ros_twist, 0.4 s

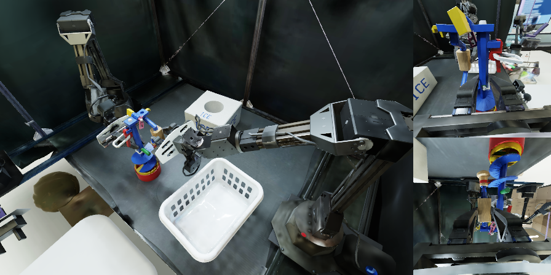R -94 44 194, 4 90 -43, -100 1 -6, 29. L -144 87 162, 3 -100 -6, -100 -3 1, 18. Camera -345 -354 654, 54 42 -73, 62 -79 0

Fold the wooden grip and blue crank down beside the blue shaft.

right_twist: {linear: {x: 0.000, y: -0.001, z: 0.000}, angular: {x: 0.00, y: 0.00, z: 0.00}}
right_gripper: {position: 0.000}
left_twist: {linear: {x: 0.000, y: 0.000, z: 0.000}, angular: {x: 0.00, y: 0.00, z: 0.00}}
left_gripper: {position: 0.000}
